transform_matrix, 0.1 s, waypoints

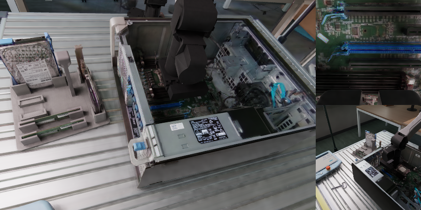R 325 157 46, -5 0 -100, 56 -83 -2, 0. Camera 751 198 476, -60 -5 -80, -32 93 18
matrix: 0.826 0.562 -0.049 0.325 0.562 -0.827 -0.004 0.157 -0.043 -0.025 -0.999 0.046; gripper: 0.000

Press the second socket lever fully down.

matrix: 0.826 0.563 0.001 0.341 0.563 -0.826 -0.001 0.160 0.000 0.001 -1.000 0.048
